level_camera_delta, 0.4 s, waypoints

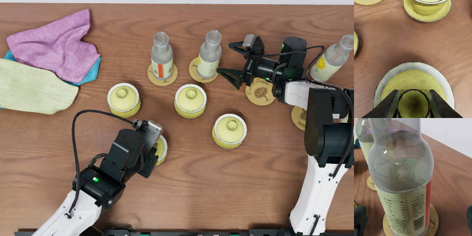R 158 818 476, -89 21 41, 42 5 90, 90. L -58 816 222, 35 73 59, 86 0 -51, 27. Camera 913, 2 94 34, 100 -2 0

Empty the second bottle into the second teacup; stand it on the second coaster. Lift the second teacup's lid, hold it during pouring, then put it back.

R512484485504498500501 L500504500498500501488
